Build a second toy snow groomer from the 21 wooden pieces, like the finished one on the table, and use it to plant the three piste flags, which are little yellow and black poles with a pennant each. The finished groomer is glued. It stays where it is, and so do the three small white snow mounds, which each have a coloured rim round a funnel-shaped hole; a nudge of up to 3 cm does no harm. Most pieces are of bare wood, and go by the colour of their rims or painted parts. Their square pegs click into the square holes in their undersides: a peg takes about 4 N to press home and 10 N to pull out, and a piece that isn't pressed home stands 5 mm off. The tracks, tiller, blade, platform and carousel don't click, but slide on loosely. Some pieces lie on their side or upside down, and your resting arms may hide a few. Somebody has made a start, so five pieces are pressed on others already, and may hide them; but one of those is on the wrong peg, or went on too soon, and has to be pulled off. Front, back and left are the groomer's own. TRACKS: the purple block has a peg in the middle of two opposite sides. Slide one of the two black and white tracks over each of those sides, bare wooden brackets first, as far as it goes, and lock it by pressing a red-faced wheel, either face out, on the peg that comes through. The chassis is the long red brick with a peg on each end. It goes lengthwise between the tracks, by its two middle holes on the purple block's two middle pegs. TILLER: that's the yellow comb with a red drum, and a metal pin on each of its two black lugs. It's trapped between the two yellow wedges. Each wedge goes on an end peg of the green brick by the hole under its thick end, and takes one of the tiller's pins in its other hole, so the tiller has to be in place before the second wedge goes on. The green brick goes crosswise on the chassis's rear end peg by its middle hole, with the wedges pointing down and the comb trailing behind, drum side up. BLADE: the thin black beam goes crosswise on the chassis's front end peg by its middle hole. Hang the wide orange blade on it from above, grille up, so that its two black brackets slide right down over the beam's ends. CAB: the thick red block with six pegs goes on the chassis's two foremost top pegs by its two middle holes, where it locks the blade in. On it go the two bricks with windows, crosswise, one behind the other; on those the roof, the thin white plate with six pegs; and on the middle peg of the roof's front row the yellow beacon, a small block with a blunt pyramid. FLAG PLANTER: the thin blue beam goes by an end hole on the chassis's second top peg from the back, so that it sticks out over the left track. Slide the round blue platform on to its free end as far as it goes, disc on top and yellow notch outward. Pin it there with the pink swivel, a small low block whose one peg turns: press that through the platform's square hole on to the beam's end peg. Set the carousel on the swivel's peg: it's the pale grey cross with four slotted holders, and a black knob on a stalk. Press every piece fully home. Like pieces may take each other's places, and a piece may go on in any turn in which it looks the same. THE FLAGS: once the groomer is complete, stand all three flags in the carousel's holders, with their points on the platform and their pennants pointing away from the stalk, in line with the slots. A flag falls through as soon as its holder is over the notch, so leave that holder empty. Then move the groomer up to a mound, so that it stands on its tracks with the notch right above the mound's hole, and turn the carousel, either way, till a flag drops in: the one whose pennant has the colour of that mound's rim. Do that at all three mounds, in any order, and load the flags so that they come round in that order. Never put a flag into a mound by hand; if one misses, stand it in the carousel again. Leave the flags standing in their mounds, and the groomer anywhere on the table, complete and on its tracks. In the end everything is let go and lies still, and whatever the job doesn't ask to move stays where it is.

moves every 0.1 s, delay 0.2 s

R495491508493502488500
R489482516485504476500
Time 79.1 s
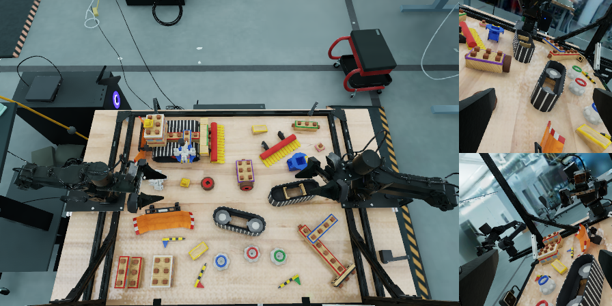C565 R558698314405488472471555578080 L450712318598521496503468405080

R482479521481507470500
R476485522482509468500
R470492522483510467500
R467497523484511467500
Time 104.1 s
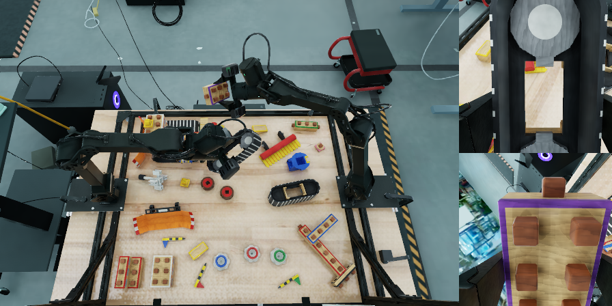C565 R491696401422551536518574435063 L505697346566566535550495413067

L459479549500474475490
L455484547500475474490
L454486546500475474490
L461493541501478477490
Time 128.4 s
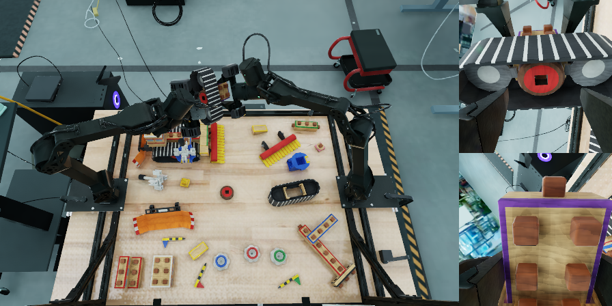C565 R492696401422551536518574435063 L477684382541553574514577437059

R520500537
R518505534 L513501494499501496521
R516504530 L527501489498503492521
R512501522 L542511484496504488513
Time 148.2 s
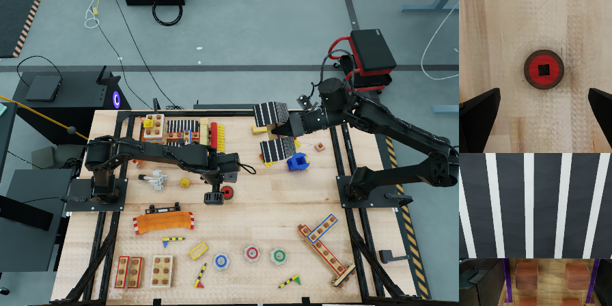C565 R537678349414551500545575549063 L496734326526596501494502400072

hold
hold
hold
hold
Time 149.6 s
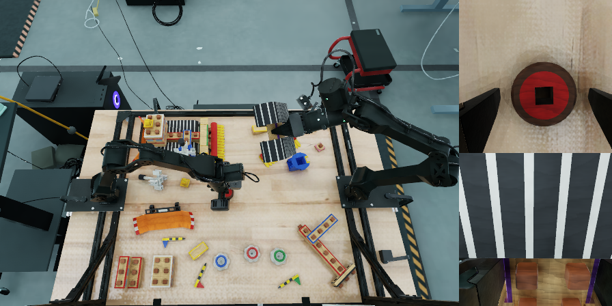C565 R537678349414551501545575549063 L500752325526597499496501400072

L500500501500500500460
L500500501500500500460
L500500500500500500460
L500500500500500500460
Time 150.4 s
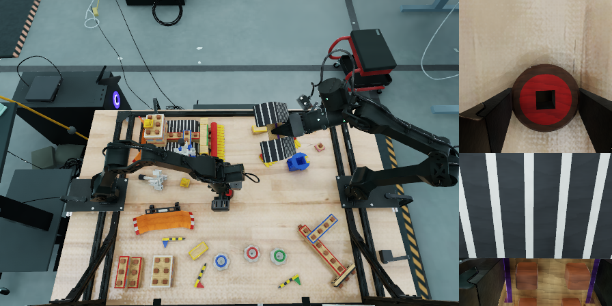C565 R537678349414551501545575549063 L500752325525597499496500400051

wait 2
L500493500
L499486500
R503500487500491497490 L501476500499499498490
R506502474501482495490 L503470501498498496490
R509512457502472496490 L511461503492491489490
R510522448502467496490 L518455503487485483490
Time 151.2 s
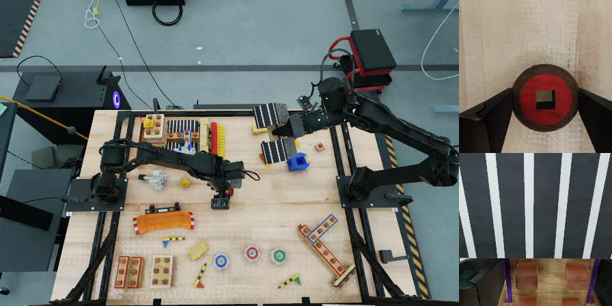C565 R538677346415553495543574551063 L500746325527596499496500400051

R514526444500464498490 L521449505482482478490
R517524443499463499490 L520446506480482476490
R510521453497466501490 L515442508479484475490
R501516463496469503490 L512439508478485476490
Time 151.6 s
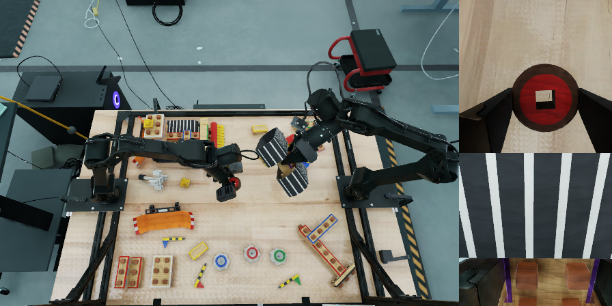C565 R542685326428556459518572567063 L508728327550586489514480403051

R490512485497482503490 L506438508478488477490
R483508501498493502490 L502438507479491477490
R479506510 L498445504483495480490
R479507511 L497453502485497483490
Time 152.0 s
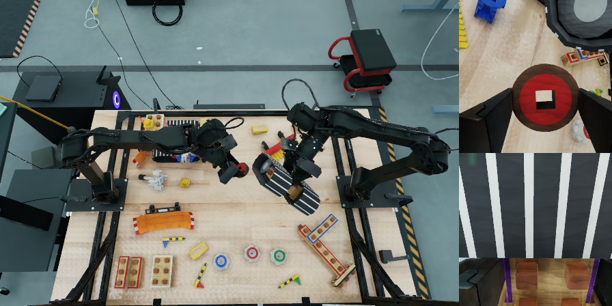C565 R541691314445552435492575566063 L512703330578560480521446419051

R481506510 L501468498489498488490
R483505509 L506478495492499491490
R485504508 L505490496495500496490
R486504508 L501497499
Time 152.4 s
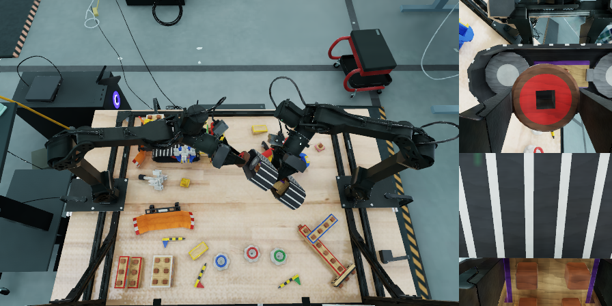C565 R532694319445551434493575565063 L513686330590536475510427433051

R492502504
R498501501
hold
hold
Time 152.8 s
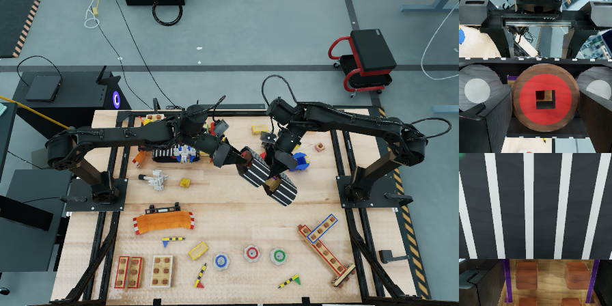C565 R529695321445551434492575565063 L513685330590534474509425434051

hold
L502505499501500499490
L504508498
L503506498
L501502499
hold
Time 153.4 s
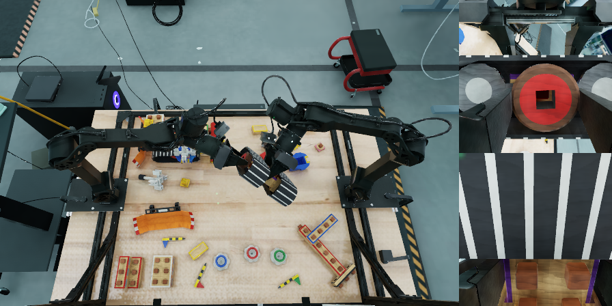C565 R529695321445551434492575565063 L514687329590534474508426434051

hold
L502501500
L503502499499500499490
L504501497
L504502498
L505503497
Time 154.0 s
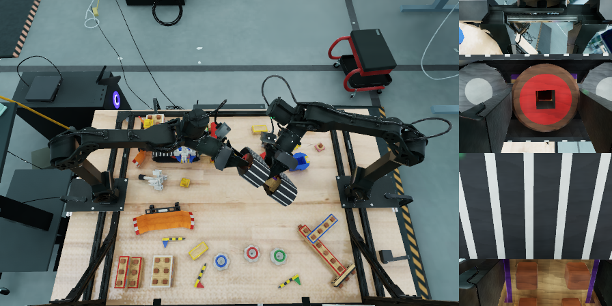C565 R529695321445551434492576565063 L515688329591533474508426434051

L506503496
L506506495
L506508495499500499490
R498499501 L505511494
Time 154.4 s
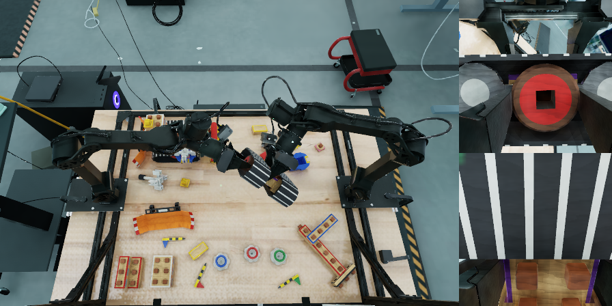C565 R529696320446551433493576564063 L517688328591532473507425434051

L504511493
R498499502 L505512493499501501490
R498498502 L505514492498501501490
R498497502 L503511494
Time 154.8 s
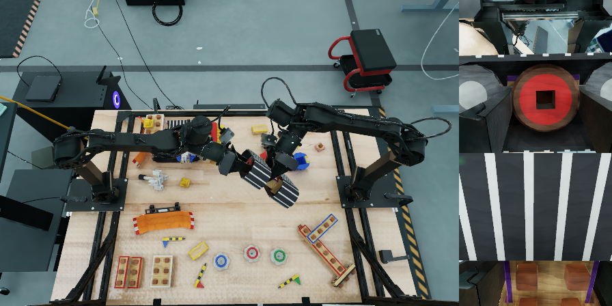C565 R530696320447552433494577564063 L518690326592530474506425434051

R498497502 L501508496
R497496503 L497501501
R497496503 L494495504501501503490
R497496503 L493491507502500502490
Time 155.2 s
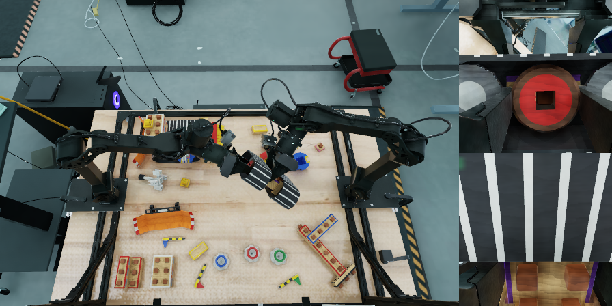C565 R530697320447552433495577564063 L519691326592529474505424435051

R498497501 L492490508
L495494505
L498497501
R502502499
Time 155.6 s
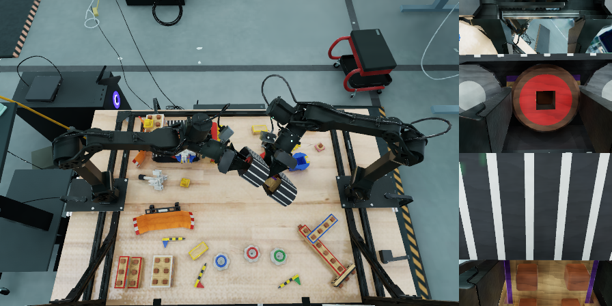C565 R528695322444551435492575566063 L517689328591532474507426434051

R502502499
R502502498
R502502498
R502502498
R502502498
R502502498
R502502498
R502502498
R502502498
R502502498
R502502498 L499500501500500501514
R502502498 L499500501500500501506
R502502498
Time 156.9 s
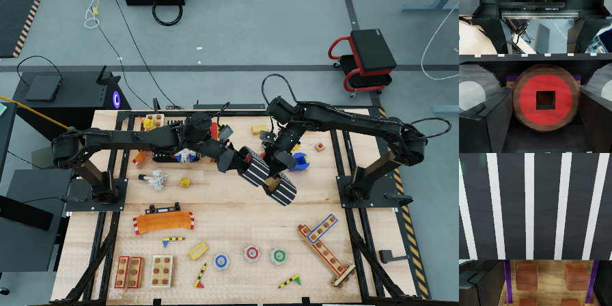C565 R528695322444551435491575566063 L517689328591532474507426434051

R501501499
hold
hold
hold
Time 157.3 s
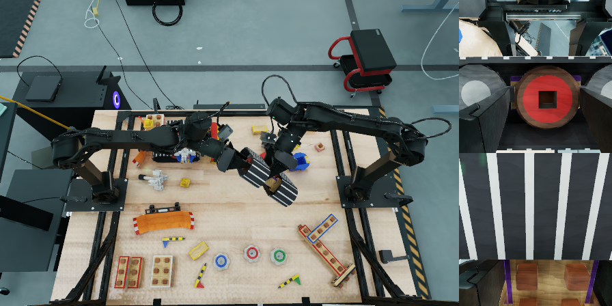C565 R529695321445551434492576565063 L517689328591533474508425434057

L492497501
L485495504
L476492507
L470491509
L480494505
L494498502
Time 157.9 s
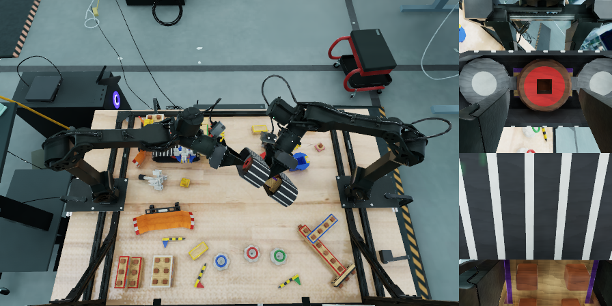C565 R529695321445551434492576565063 L510686330591533474508425434057

hold
hold
hold
L489492509501495500500
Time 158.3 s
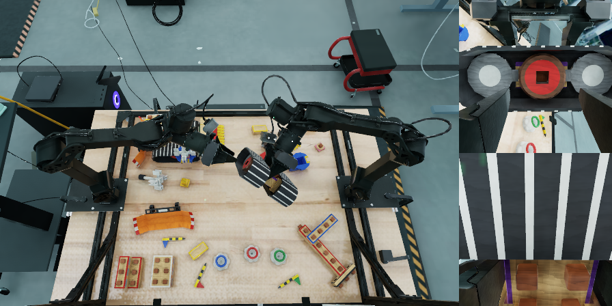C565 R529695321445551434492576565063 L506685331591533473508425434057

L477483519502491499500
L463487533504480498500
L454495541505471498500
R492504503501504489490 L448502544505469498500
R483509506501508477490 L447504544504471497500
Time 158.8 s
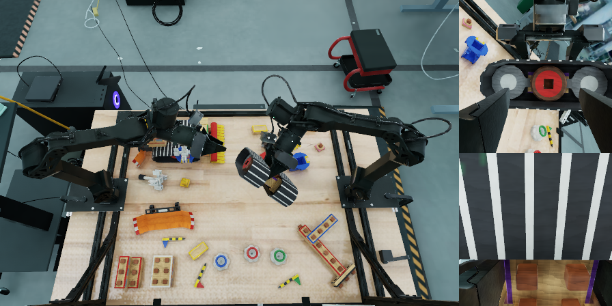C565 R529695321445551434492576565063 L496680340595531492518428433057

R476520504503512470490 L454503538503479498500
R474529501504513469490 L460502534502486499500
R474537497507515469490 L470500526502494500500
R474540496509516470490 L477500519
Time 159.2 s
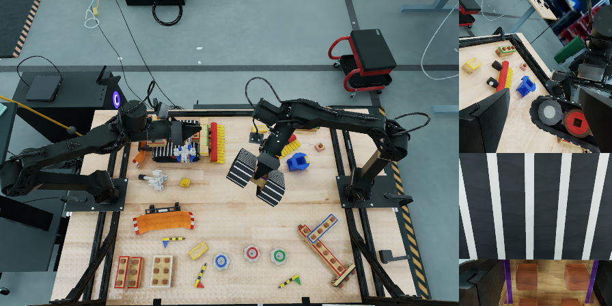C565 R522701322456568441522572566063 L476681357592528528539430440057

R476543494512516472490 L488499509
R477544493514517474490 L496500502
R480546492517518476490
R482548490519518478490
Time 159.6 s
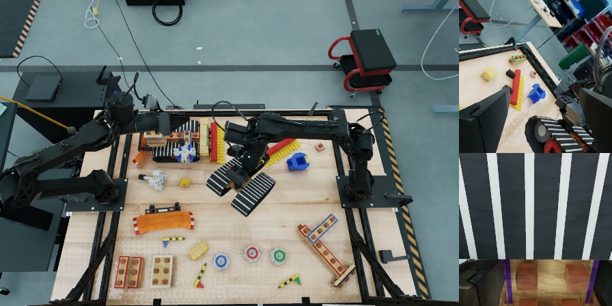C565 R510720320481590462565541564063 L469681363591528530541431440057

R487544492518515483490
R490538493516512488490
R494529496511508493490
R496524497507505496490
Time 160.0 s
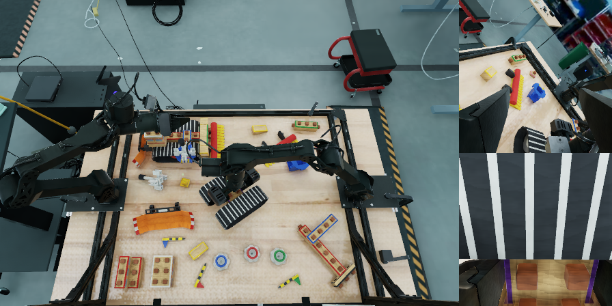C565 R505738316500599487584507554063 L469681363591528530541431440057

R499513499503502498490
R500505500
R500500500
hold
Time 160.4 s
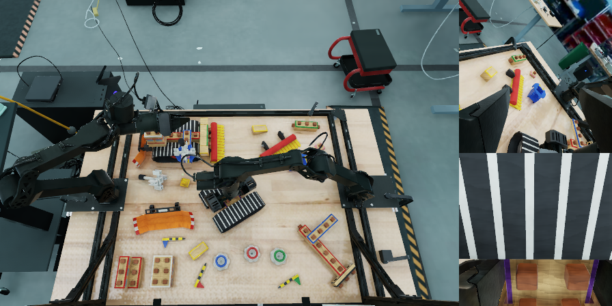C565 R504744316503600492586501551063 L469681363591528530541431440057

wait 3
R500503500
R500507500
R500508501
R501508501
R500504501
R500502500
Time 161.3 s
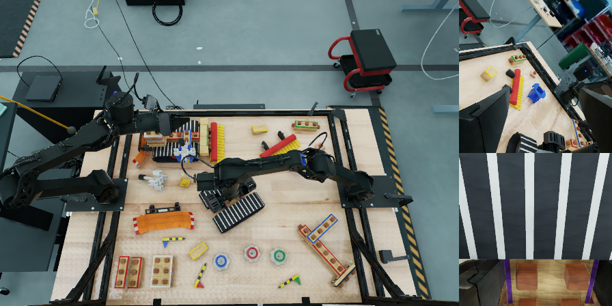C565 R504746316503600493586501551063 L469681363591528530541431440057

hold
hold
hold
hold
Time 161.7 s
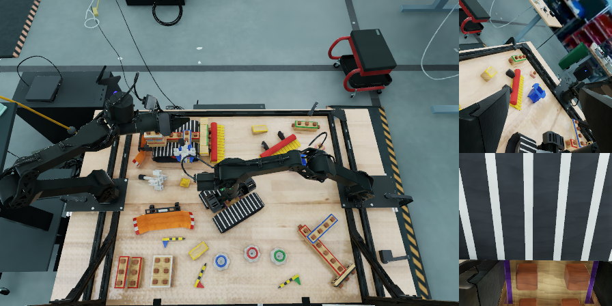C565 R504747316503600493586501551063 L469681363591528530541431440057

hold
R501501500501499499518
R501501500501499499518
R500500500500500500516
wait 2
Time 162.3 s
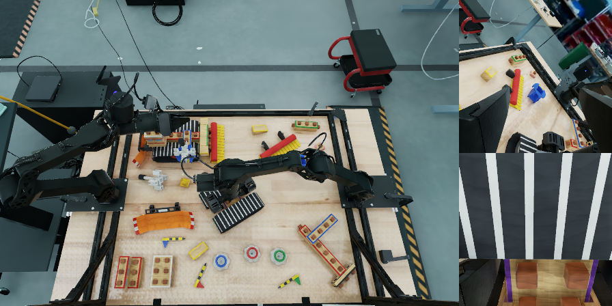C565 R504747316504600493586500551079 L469681363591528530541431440057

hold
hold
R500492500
R500484501
R499473502
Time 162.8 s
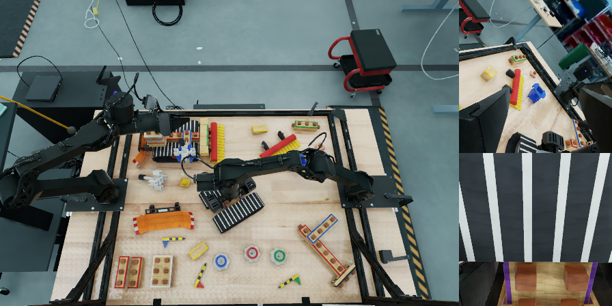C565 R504746316503600493586501551079 L469681363591528530541431440057

R499467503
R499478502
R501493501
hold
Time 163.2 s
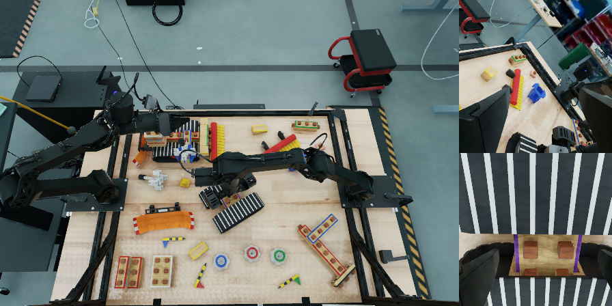C565 R504736317503600493586501551079 L469681363591528530541431440057

hold
hold
R507492490499499500472
R514483480499499501472
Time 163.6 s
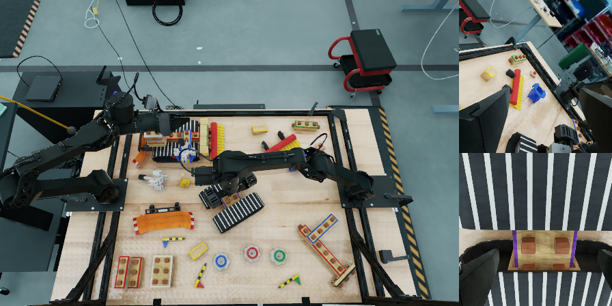C565 R504735317503600493586500551079 L469681363591528530541431440057

R524481466498499500482
R532483458497498499500
R539487457496498499500
R543489459496498499500
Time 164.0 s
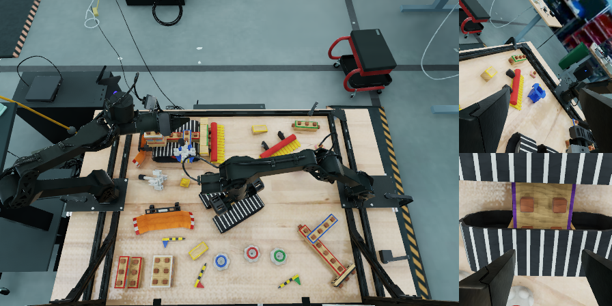C565 R510729307504600492585501553052 L469681363591528530541431440057

R548492462496498498500
R550494465497497498500
R554497470497497498500
R555500474497498497500
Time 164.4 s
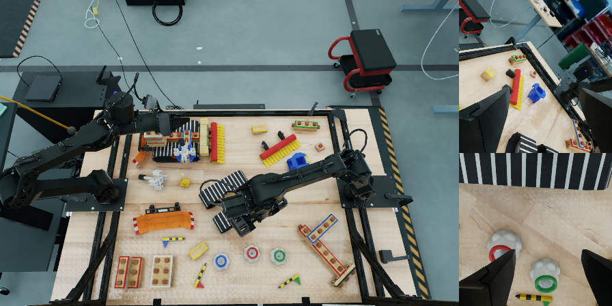C565 R530725289506599487583502556052 L469681363591528530541431440057

R557503479497498497500
R558505482497498497500
R559509487498497496500
R558512491498498496500
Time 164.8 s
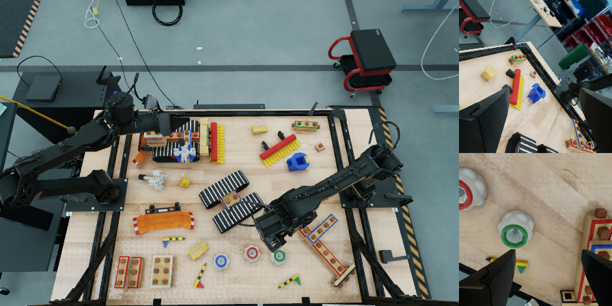C565 R553725280510598483581502559052 L469681363591528530541431440057

R550514495498498497500
R542515498499498497500
R529516499
R521517499
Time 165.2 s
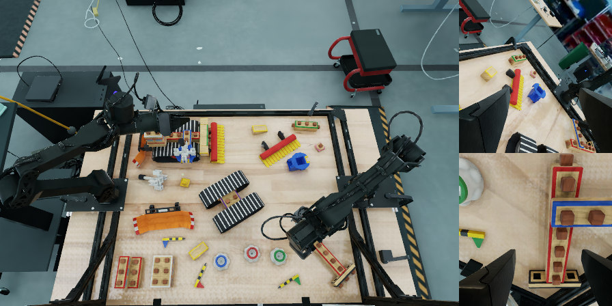C565 R572729277515597481580500561052 L469681363591528530541431440057

R510510499
R503503499
hold
hold
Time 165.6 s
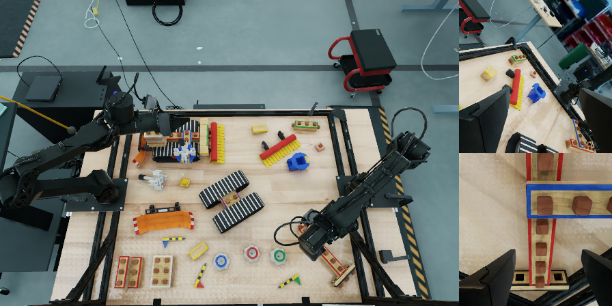C565 R579734276516597481579499561052 L469681363591528530541431440057

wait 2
R502511497499500500500
R504521494
R505526493
R504525493
R504521495499500500500
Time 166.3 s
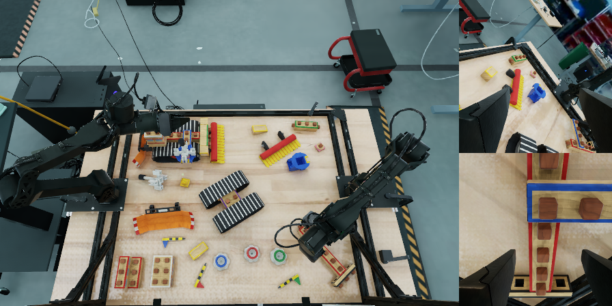C565 R580740275516597480579500561052 L469681363591528530541431440057

R503518497
R503514497
R502510498
R501505499
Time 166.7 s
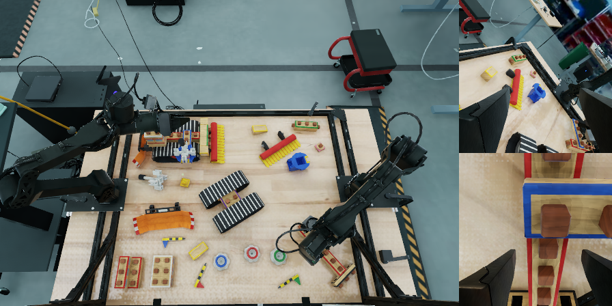C565 R581748273515597479579501562052 L469681363591528530541431440057

R501502500
R500500500500500500460
R500501500500500500460
R500501500500500500460
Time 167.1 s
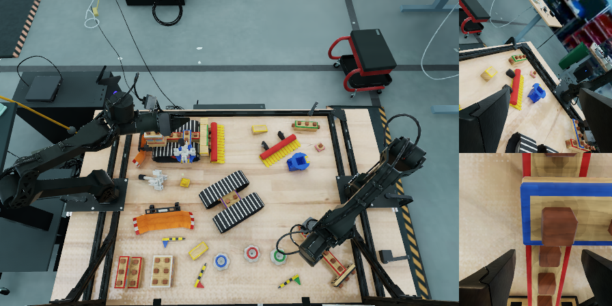C565 R581749273515597480579500562040 L469681363591528530541431440057

R501501501500500499470
R500500501500500500470
R500500500500500500470
hold
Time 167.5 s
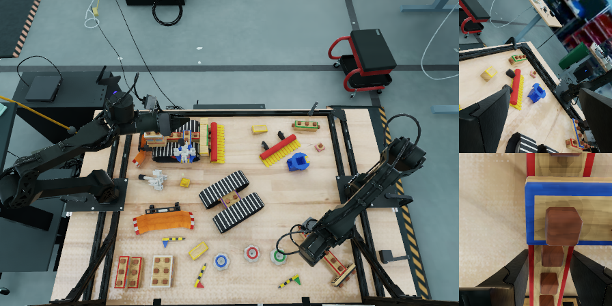C565 R581749273516597479579500561031 L469681363591528530541431440057

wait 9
R500493500
R500486500
R500481500
R499481500
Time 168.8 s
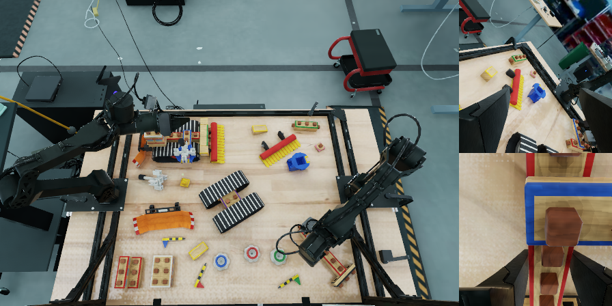C565 R581747273515597479579501561031 L469681363591528530541431440057

R496486499500502500490
R494490499500504500490
R492493499500505500490
R492494499500505500490
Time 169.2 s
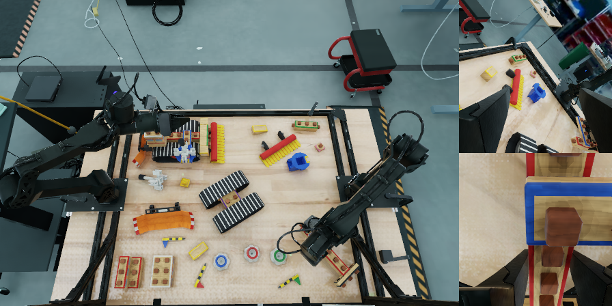C565 R580741272515597479580500560031 L469681363591528530541431440057

R491494500500505500490
R491495500500505501490
R488495500500507500490
R485494500501509500490
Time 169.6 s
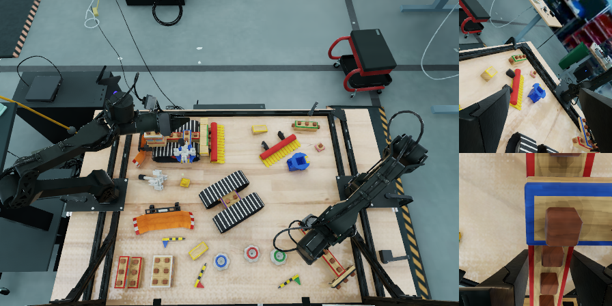C565 R577739273514597479584500555031 L469681363591528530541431440057

R469490502501518501490
R456487504501525501490
R444486510500531501490
R441487513500533501490
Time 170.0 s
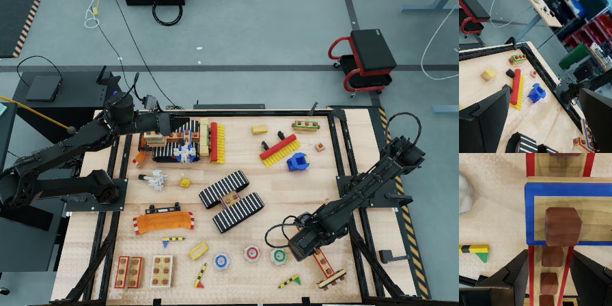C565 R565735273508597477594500533031 L469681363591528530541431440057

R439488520500535501490
R440489523500534501490
R443491529500533501490
R445492532499533501490
